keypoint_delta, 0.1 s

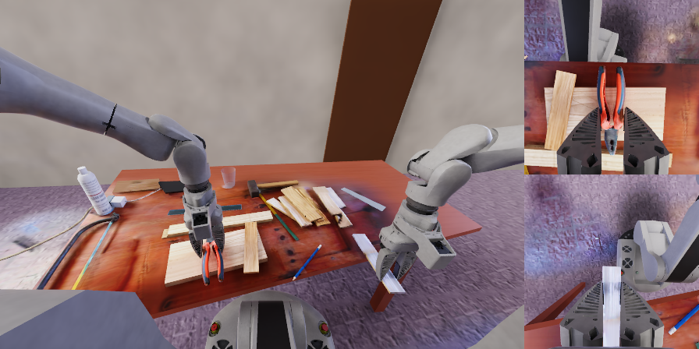R 361 531 331, -1 100 -5, -100 -1 -5, 39. L -165 512 401, 0 100 -1, -96 0 -27, 54. Base. Camera 562, 0 51 86, 100 1 0

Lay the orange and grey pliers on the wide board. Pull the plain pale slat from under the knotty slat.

R500500500488500500513500501 L500504501518500504484500495 B500500500
